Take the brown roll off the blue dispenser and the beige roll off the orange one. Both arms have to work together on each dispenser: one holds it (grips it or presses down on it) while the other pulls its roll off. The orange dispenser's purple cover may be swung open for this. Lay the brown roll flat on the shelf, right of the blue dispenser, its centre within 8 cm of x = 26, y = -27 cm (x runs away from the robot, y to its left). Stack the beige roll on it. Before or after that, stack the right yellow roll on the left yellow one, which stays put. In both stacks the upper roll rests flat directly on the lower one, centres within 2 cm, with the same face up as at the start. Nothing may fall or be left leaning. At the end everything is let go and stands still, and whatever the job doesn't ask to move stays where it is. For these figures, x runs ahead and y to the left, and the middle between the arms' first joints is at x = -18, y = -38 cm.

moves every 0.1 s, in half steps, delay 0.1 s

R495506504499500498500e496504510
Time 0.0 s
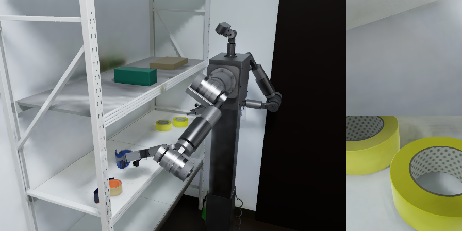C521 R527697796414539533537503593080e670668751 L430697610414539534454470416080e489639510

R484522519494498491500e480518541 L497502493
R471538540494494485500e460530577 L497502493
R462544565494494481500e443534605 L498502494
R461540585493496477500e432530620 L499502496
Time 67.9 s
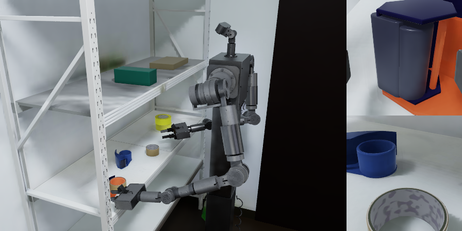C521 R479696689402514486486500599081e631683724 L419720562408521534535499594051e564673528

L491502504
R498500501 L493500503
L493502503
R497500499 L493502503
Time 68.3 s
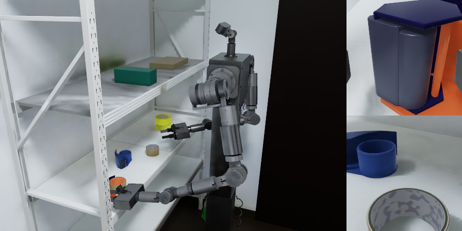C521 R479696689402514486486499599081e631683724 L417720562408520534535499594051e562674529

R497502499 L494502502
L494500502
L494500502
L494500502
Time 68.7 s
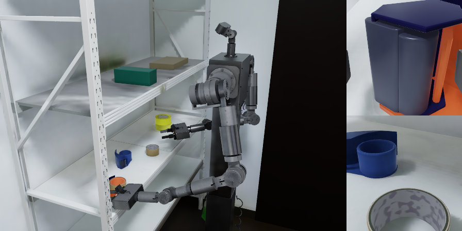C521 R479696689402514486486500599081e631683724 L416720563408520535535499594051e561675529

R498500501 L496502501
R498502501 L496502501
L494502502
R497500499 L494502502
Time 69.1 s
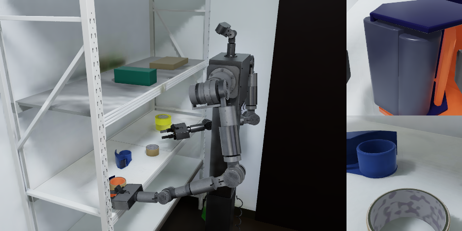C521 R478696689402514486486499599081e630683724 L416721563408520535535499594051e560675529

L494500502
L496500501
L497502503
L496502501
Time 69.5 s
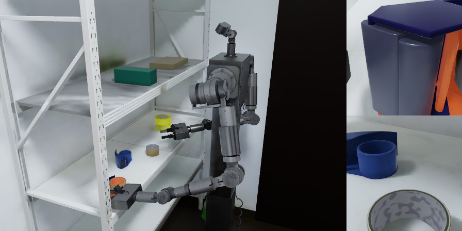C521 R478696689402514486486500599081e630683724 L415721563408520535535499594051e559675530

hold
hold
hold
hold
L500500500500502500460
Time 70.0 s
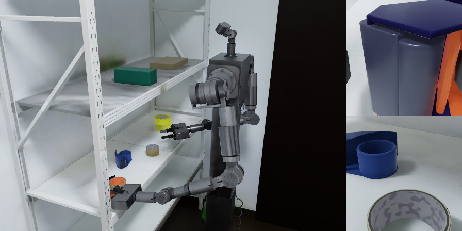C521 R478696689402514486486500599081e630683724 L414721564408520535535499594051e559675530

L500500500500502500460
L500500500500500500461
L500500500500500500461
L500500500500500500461
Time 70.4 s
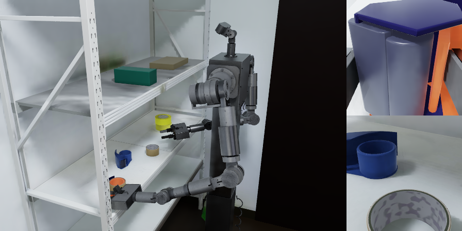C521 R478696689402514486486500599081e630683724 L414721564409520535536500593040e559675529

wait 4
L501488502
L500476500
L500470500
L500470500
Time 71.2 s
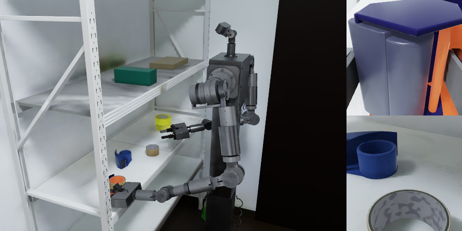C521 R478696689402514486486500599081e630683724 L414718564409521535536499593040e559675528

L500474500
L502486499
L500496500
hold
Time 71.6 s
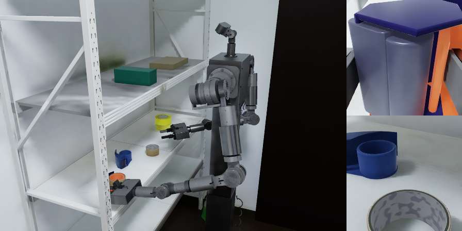C521 R478696689402514486486500599081e630683724 L414715564409521535536500593040e560674528

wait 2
L511504543502504499490e506506515
L539508650500516496490e516522552
L569494761500528496490e529536594
L583454803502530499490e535538618
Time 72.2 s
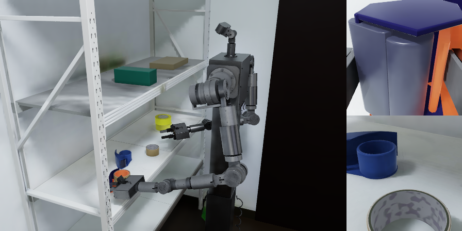C521 R478696689402514486486500599081e630683724 L422716591414524544546501589040e563677536

L577422766504524505490e531530615
L552428671507514506490e524518585
L520462572507504501490e512506540
L504490516
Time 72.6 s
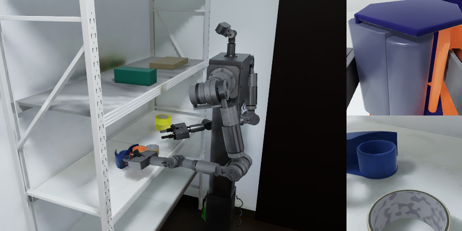C521 R478696689402514486486500599081e630683724 L433704629419521555556500583040e568681552

hold
hold
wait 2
L513508553499504498490e499506529
L545514671501516497490e497516594
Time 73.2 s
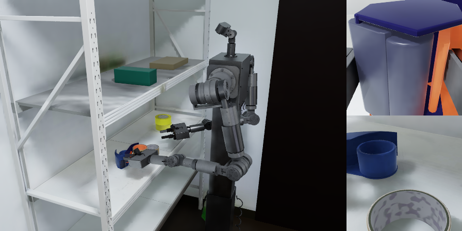C521 R478696689402514486486500599081e630683724 L433704632419521555556501583040e568682559

L573494766504526499490e496516644
L566470732504522500490e494508625
L530474613504510500490e497502562
L506492526
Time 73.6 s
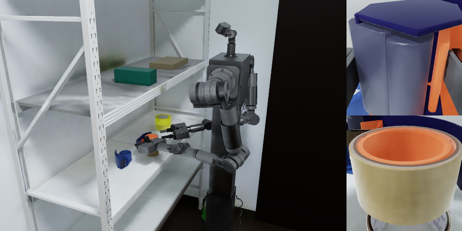C521 R478696689402514486486500599081e630683724 L445701673428520566567499574040e567684576

hold
hold
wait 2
R493506503
R486510503
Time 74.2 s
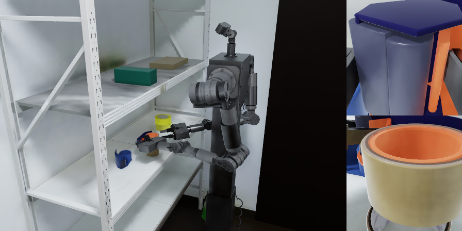C521 R478697689402514486485499599081e629683724 L445702673428521566567499574040e567684577

R484510504
R486510503
R486508503
R488506503
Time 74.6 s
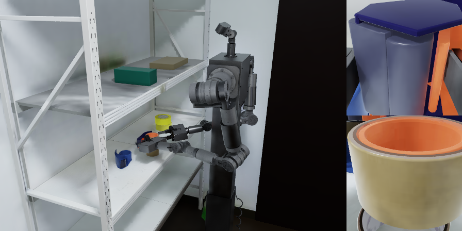C521 R475699690402514486485499599081e627684725 L445702673428521566567499574040e567684577

R490506502
R490506502
R492506501
R493504503
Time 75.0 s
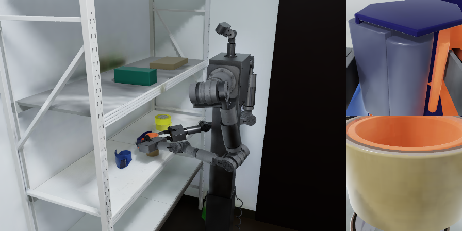C521 R473700690402514486485499599081e625684726 L445702673428521566567499574040e567684577

R494504502
R494502500
R493500499
R494500500
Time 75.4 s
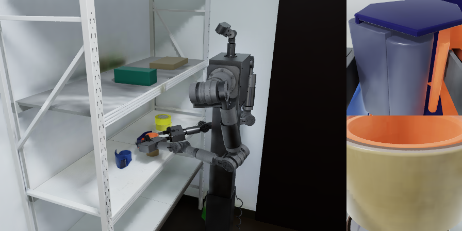C521 R472700690402514486485499599081e623685726 L445702673428521566567499574040e567684577

R494500500
R494500500
R496502500
R496502500
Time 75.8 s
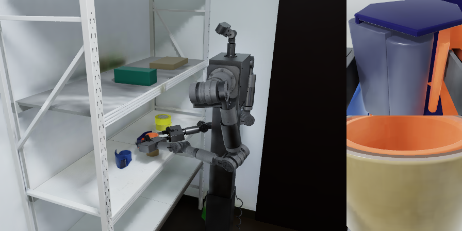C521 R470701690402514486485499599081e622685726 L445702673428521566567499574040e567684577

R496500500
R496500500
R495500498
R494500500
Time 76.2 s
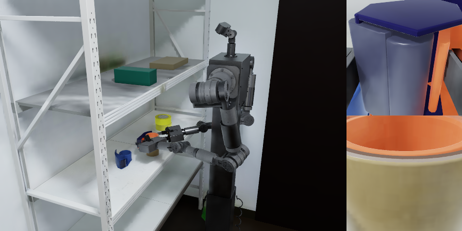C521 R470701690402514486485499599081e621685726 L445702673428521566567499574040e567684577

R494500500
R496500500
R496500500
hold
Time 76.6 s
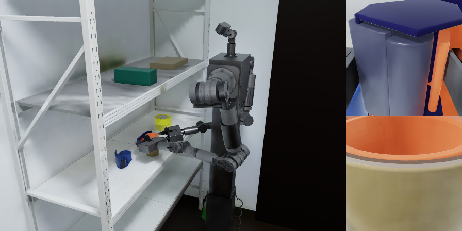C521 R469701690402514486485499599081e620685726 L445702673428521566567499574040e567684577

hold
hold
hold
R500500500500500500493
R500500500500500500493
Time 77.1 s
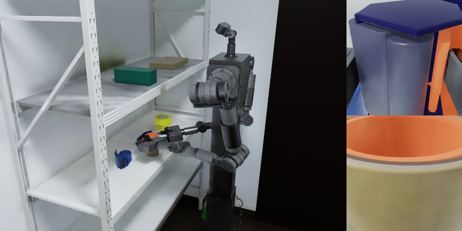C521 R468701690402514486485499599080e620685726 L445702673428521566567499574040e567684577

R500500500500500500485
R500502500500500500493
R500500500500500500493
R500500500500500500493
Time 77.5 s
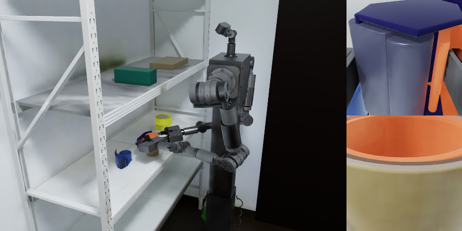C521 R468701690402514486485499599079e620685726 L445702673428521566567499574040e567684577

hold
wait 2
R500488500
R500476500
R500470500
